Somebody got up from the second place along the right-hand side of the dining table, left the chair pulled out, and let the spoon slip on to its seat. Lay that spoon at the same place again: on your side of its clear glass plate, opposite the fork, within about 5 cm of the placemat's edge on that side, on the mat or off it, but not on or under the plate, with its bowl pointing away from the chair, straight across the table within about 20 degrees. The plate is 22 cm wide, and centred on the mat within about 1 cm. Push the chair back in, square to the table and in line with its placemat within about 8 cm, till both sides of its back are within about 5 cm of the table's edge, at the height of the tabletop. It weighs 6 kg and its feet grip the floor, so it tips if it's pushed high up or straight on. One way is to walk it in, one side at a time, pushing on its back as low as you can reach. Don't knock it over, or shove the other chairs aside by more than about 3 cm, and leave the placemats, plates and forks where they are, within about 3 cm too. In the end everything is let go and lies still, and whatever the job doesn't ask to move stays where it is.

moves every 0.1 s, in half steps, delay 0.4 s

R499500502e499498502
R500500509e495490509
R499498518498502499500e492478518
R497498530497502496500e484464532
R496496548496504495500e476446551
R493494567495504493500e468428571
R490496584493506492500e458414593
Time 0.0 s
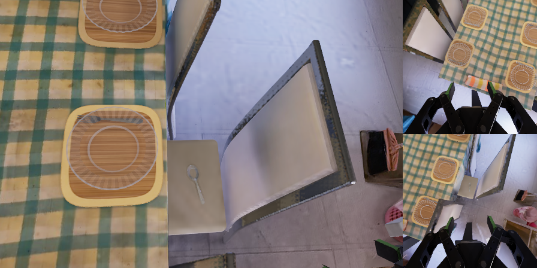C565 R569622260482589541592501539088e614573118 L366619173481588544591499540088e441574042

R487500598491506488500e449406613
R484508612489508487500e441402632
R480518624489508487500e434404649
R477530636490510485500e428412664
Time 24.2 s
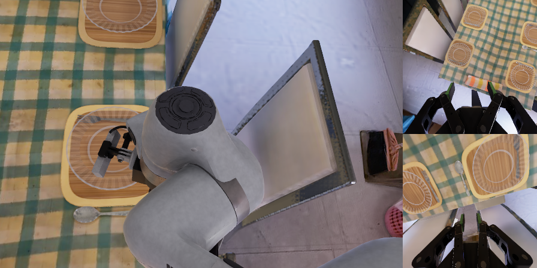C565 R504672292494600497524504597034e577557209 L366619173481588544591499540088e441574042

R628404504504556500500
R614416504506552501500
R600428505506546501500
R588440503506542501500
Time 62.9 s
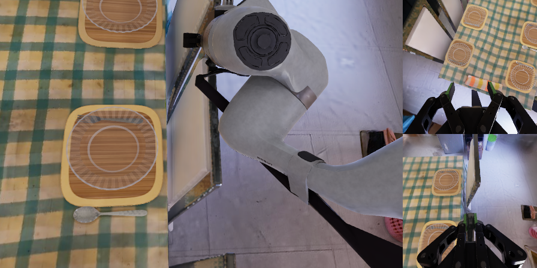C565 R525648371495578562600499508018e591576235 L366619173481588544591499540087e441574042

R488514509495498502490
R492514502495500502490
R495514497
R494514494
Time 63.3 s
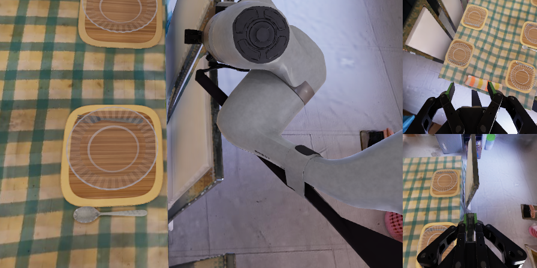C565 R525649374496579562600499507018e590577236 L366619173481588544591499540087e441574042

R494512494495500502532
R492510493495500502532
R492506493495500502532
R492502493495500502523
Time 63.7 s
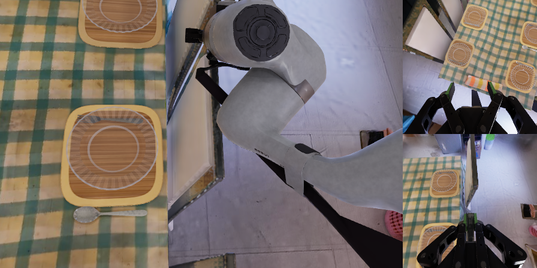C565 R526649374497579562600500506018e590578237 L366619173481588544591499540087e441574042

R496498495495500502509
R497496496
R497496496
R497498496
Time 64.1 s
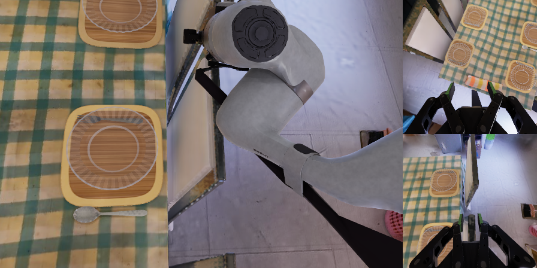C565 R525650374497579561600500506046e590578237 L366619173481588544591499540087e441574042

R497498496
R497498496
hold
hold
hold
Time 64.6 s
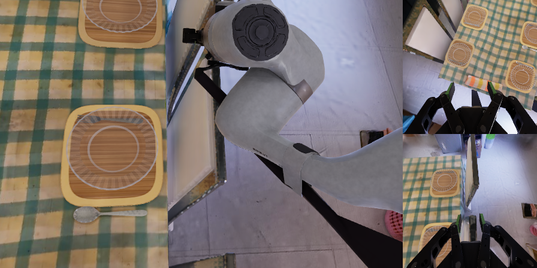C565 R525650374496579561600501506051e590578237 L366619173481588544591499540087e441574042

hold
hold
hold
hold
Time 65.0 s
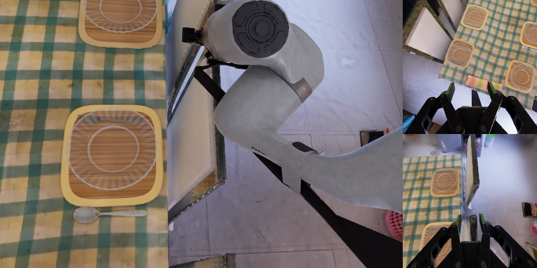C565 R525650374496580560600501506051e589578237 L366619173481588544591499540087e441574042

hold
R500458491500500500510
R501414482500500500510
R503374474501500498520
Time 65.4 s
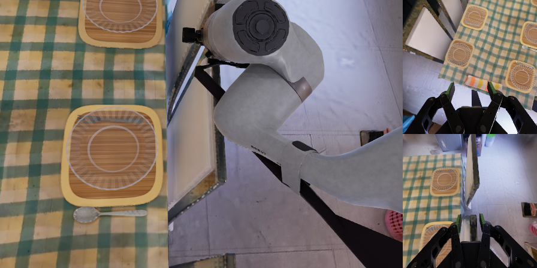C565 R525650374496580560600500506051e589578237 L366619173481588544591499540087e441574042

R510348465502500496511
R516340459502502496520
R520344456502502496511
R521394466502502496510
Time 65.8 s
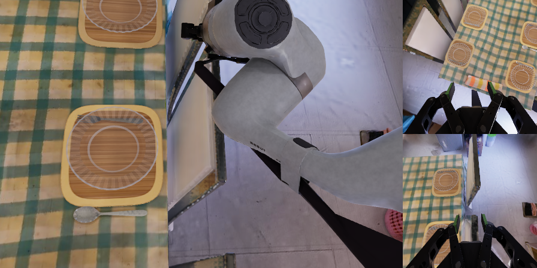C565 R524645374495580559600501507060e589577236 L366619173481588544591499540087e441574042

R520444477
R519484486
R516506491
R516508493
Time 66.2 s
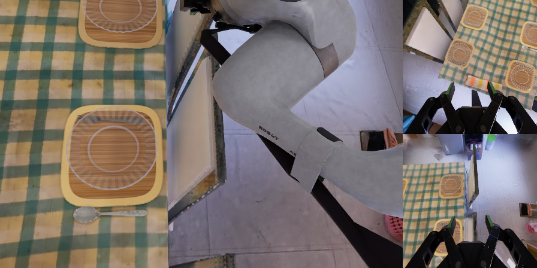C565 R523622370495580560600501507080e588570230 L366619173481588544591499540087e441574042

R514508492
R514508492
R514508492
R514508492
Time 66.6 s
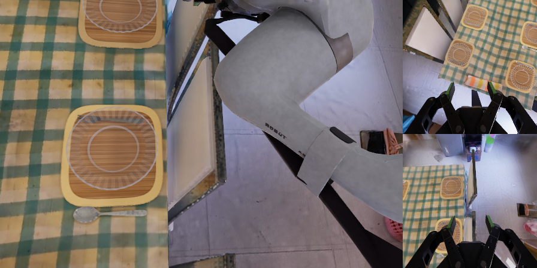C565 R523616368496580560600501506081e588568227 L366619173481588544591499540087e441574042

R514508492
R512506491
R507500492
R504496493
R501492494
R500492496
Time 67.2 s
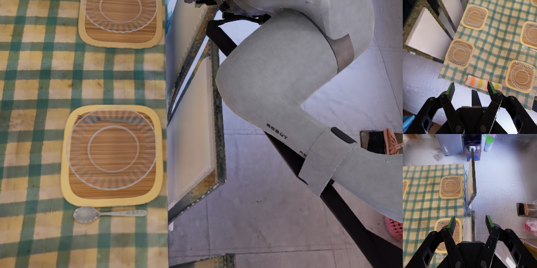C565 R525617368496580560600500506081e589568227 L366619173481588544591499540087e441574042

R500492496
R502492496
R502492496
R502492496
R502492496
R502492496
R502492496
R502492496
R502496496
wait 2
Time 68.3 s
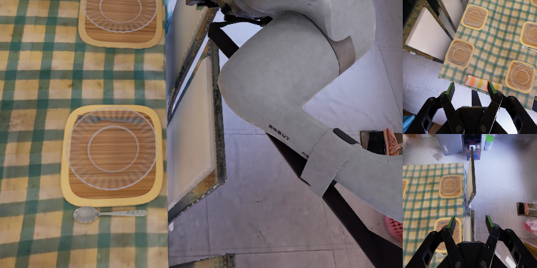C565 R525618368496580559600500506081e589568227 L366619173481588544591499540087e441574042

hold
hold
hold
hold
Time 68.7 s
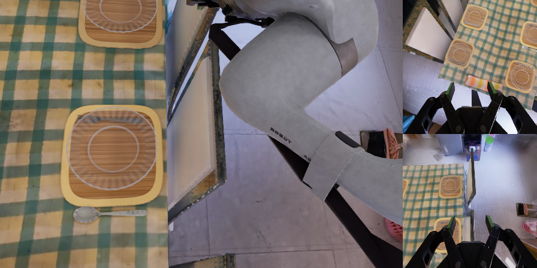C565 R525617367496580560600500506081e589567226 L366619173481588544591499540087e441574042

hold
hold
hold
hold
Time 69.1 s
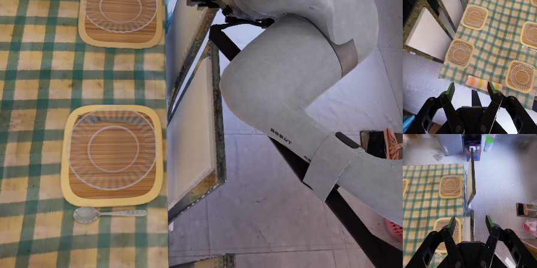C565 R525617367496580560600500506081e589567226 L366619173481588544591499540087e441574042

hold
hold
hold
hold
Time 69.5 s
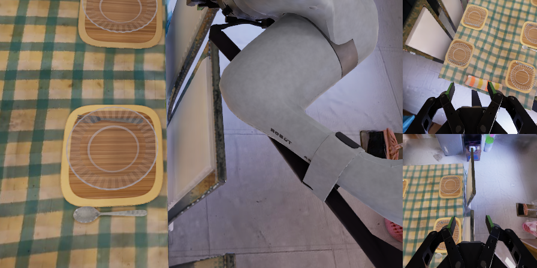C565 R525617367496580560600500506081e589567226 L366619173481588544591499540087e441574042

hold
hold
hold
hold
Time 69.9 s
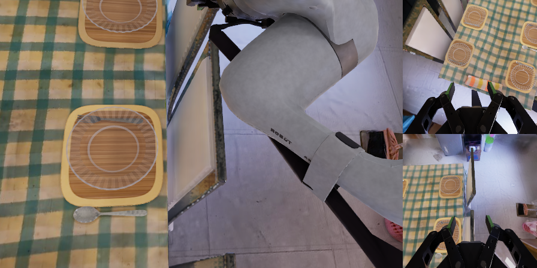C565 R525617367496580560600500506081e589567226 L366619173481588544591499540087e441574042

done
